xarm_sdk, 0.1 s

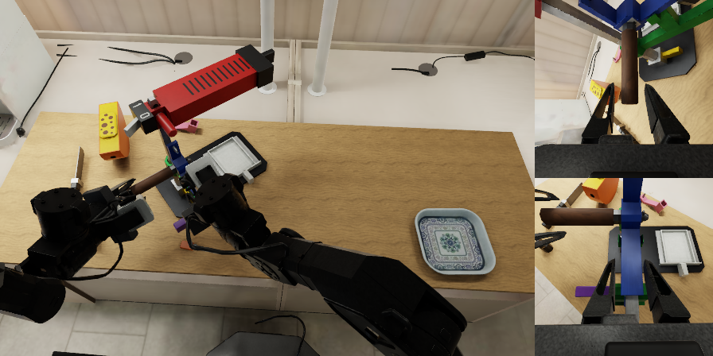R 364 148 187, 66 59 -47, 66 -75 -2, 31. L 350 265 197, 88 -19 -44, -48 -40 -78, 34. Camera 40 -6 774, 53 4 -85, 7 -100 0
right.set_servo_cartesian([363.8, 148.0, 187.3, -177.4, -61.9, 38.9])
right.set_gripper_position(286)
left.set_servo_cartesian([349.9, 264.7, 196.8, -119.1, -26.5, -88.5])
left.set_gripper_position(315)

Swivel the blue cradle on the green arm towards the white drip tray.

right.set_servo_cartesian([363.7, 148.2, 187.2, -177.3, -61.9, 39.0])
right.set_gripper_position(288)
left.set_servo_cartesian([350.2, 265.2, 195.5, -119.3, -26.6, -88.5])
